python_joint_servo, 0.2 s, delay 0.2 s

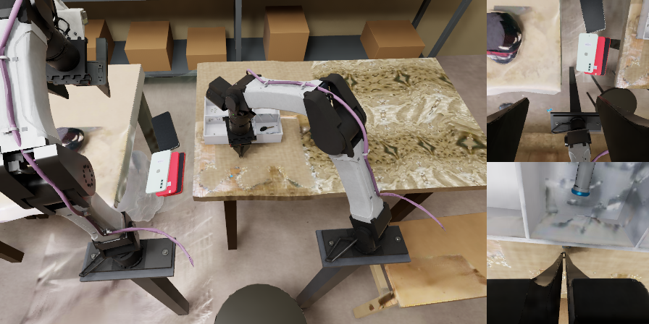R joints 45 126 98 -55 6 39, 296 7 20, 17 2 -99, 11 -99 0, 4. L joints 11 86 111 -87 4 9, 278 348 304, 47 2 -88, 2 -100 -1, 87. Camera -240 40 777, 55 -4 -83, -6 -100 1
right.servo_j([0.789, 2.199, 1.718, -0.952, 0.105, 0.676])
right.gripper.move(0.004)
left.servo_j([0.196, 1.501, 1.929, -1.514, 0.075, 0.160])
left.gripper.move(0.087)

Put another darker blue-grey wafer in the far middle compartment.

right.servo_j([0.732, 2.147, 1.917, -1.002, 0.102, 0.377])
right.gripper.move(0.001)
